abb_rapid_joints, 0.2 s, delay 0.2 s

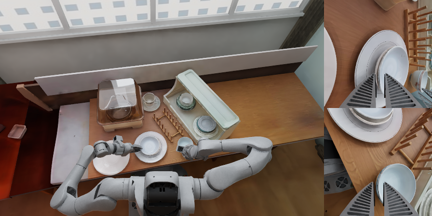R joints 32 -71 -133 -154 76 -61 -34, 344 -172 75, 38 11 -92, 91 -24 34, 21. L joints 97 58 -9 -118 -141 46 42, 363 148 63, 29 -62 -73, 31 -66 68, 20. Camera -164 23 1414, 55 -2 -84, 0 -100 3
T_ROB_R: MoveAbsJ [31.5,-70.7,-132.6,-154.1,76.5,-61.4,-34.1], vmax, fine, tool0;
T_ROB_R: g_MoveTo 21.3;
T_ROB_L: MoveAbsJ [96.5,58.4,-8.6,-117.8,-141.4,45.8,41.5], vmax, fine, tool0;
T_ROB_L: g_MoveTo 19.5;

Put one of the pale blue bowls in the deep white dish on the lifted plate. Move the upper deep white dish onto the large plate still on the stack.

T_ROB_R: MoveAbsJ [31.4,-70.8,-132.9,-153.9,75.5,-60.9,-33.3], vmax, fine, tool0;
T_ROB_R: g_MoveTo 0.0;
T_ROB_L: MoveAbsJ [96.3,57.9,-8.1,-117.8,-140.5,45.6,41.1], vmax, fine, tool0;
T_ROB_L: g_MoveTo 0.0;
